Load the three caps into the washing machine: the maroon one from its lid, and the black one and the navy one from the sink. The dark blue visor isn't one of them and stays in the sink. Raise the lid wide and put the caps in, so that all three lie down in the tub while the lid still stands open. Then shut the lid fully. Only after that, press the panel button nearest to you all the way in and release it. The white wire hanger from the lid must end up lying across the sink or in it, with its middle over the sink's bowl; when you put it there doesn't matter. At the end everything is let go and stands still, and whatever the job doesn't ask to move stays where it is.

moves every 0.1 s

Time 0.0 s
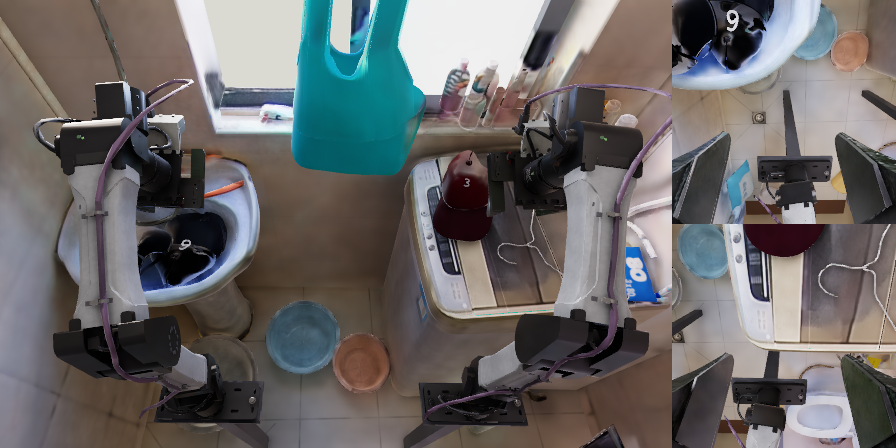C555 R583647358498589545600499505087 L430644360500586550600501498087

R496509512506502497500
R493517523511504493500
R493515523512505493500
R495508530518507491500
R498505537523509489500
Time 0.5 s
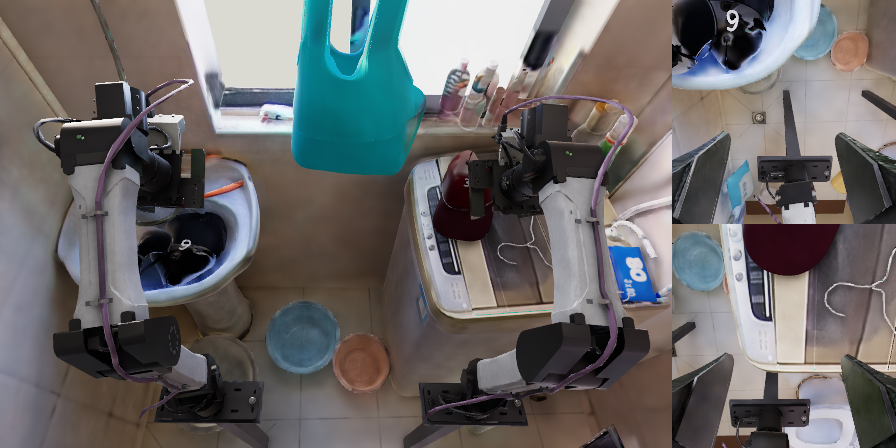C555 R579656363502587549600495504087 L430644360500586550600501498087

R499504531520509490500
R498504535521509490500
R500503540524510489500
R500501532521509491500
R499500535523510490500
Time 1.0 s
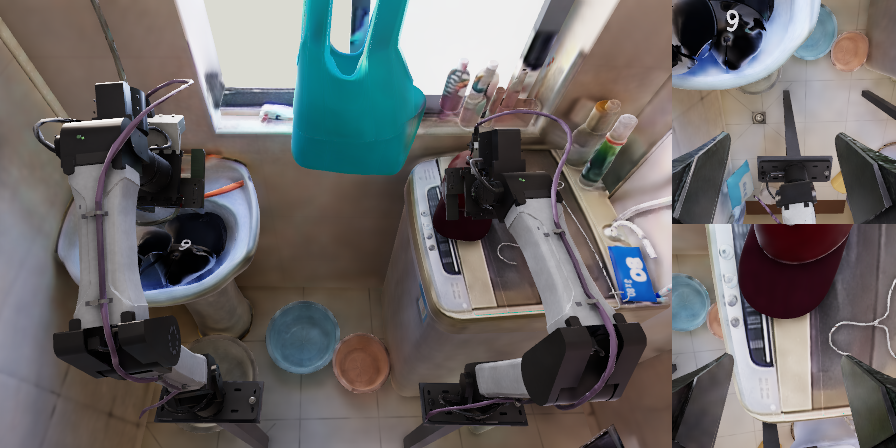C555 R575667373514578561599483498087 L430644360500586550600501498087

R501499540527511489500
R501496531522509491500
R504495533521509493500
R507491537520509494500
R506500535517508495500
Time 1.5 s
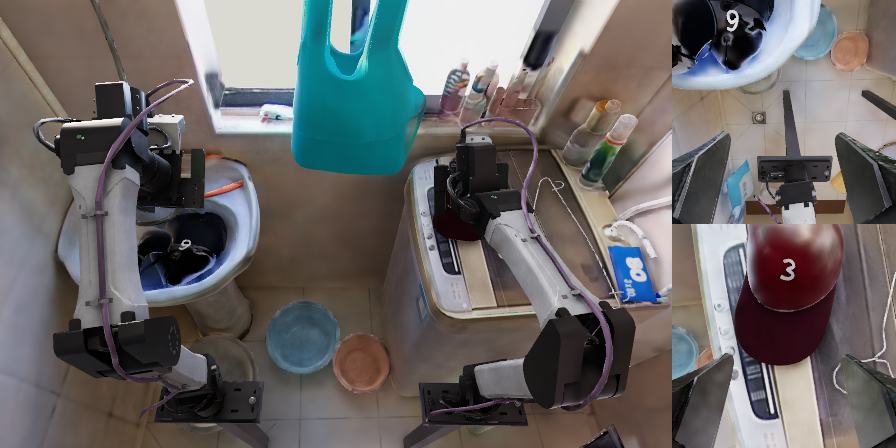C555 R574672385526561575596475487087 L430644360500586550600501498087

R505506531511506496500
R507505526508504497500
R508501523507503498500
R508500519506503499500
R508501515504502498500
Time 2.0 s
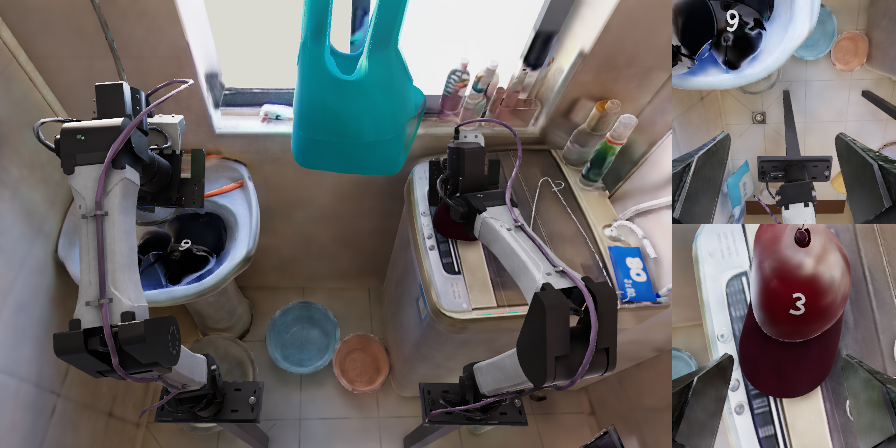C555 R573676393528556578595475483087 L430644360500586550600501498087

R509502513503502498500
R509502512502502498500
R509502512502502498500
R509502512
R507499510503501499500
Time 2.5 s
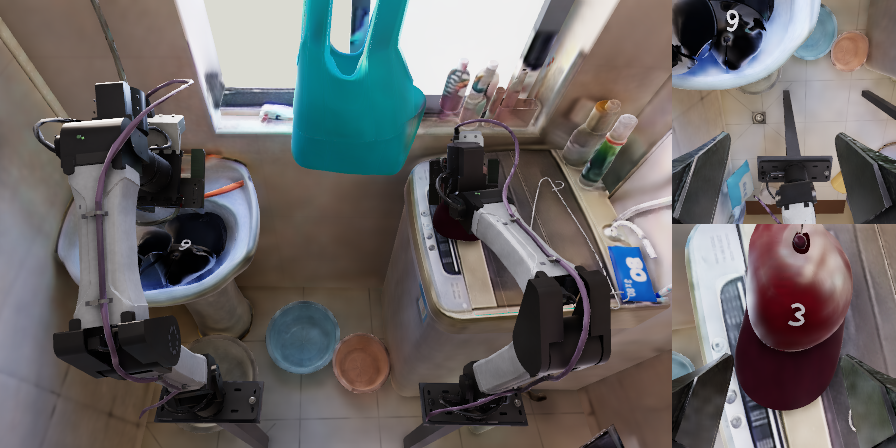C555 R575678395529556578595475482087 L430644360500586550600501498087

R506496509503501499500
R505495507503501499500
R504496506
R504496506
R504496506
